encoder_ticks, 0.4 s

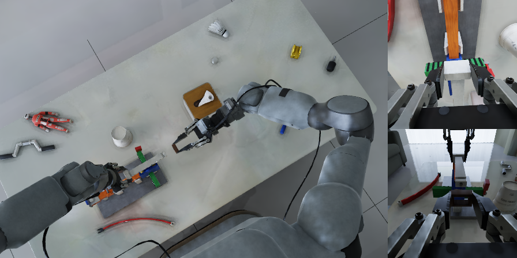R joints -20 43 -56 65 54 36 -58, 381 -65 160, -3 96 -26, 100 4 0, 31. L joints -40 -53 118 -105 117 -17 -14, 376 120 152, 2 -36 -93, 100 4 0, 34. Camera 143 0 1365, 21 -12 -97, -48 -88 0
1817,2532,1408,2787,2665,2460,1389,31,1590,1441,3388,857,3375,1856,1887,34

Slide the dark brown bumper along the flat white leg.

1804,2549,1431,2803,2635,2434,1412,0,1590,1441,3388,857,3375,1856,1886,0
